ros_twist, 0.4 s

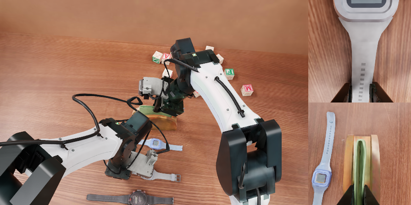R 421 -2 114, -5 49 -87, 100 8 -2, 9. L 259 81 13, 0 1 -100, -100 10 0, 17. Camera 40 -17 805, 50 3 -87, 10 -99 2

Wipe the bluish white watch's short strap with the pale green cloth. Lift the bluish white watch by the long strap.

right_twist: {linear: {x: 0.006, y: 0.003, z: 0.048}, angular: {x: 0.03, y: -0.07, z: 0.00}}
right_gripper: {position: 0.000}
left_twist: {linear: {x: 0.000, y: -0.002, z: 0.006}, angular: {x: -0.02, y: 0.01, z: 0.01}}
left_gripper: {position: 0.000}
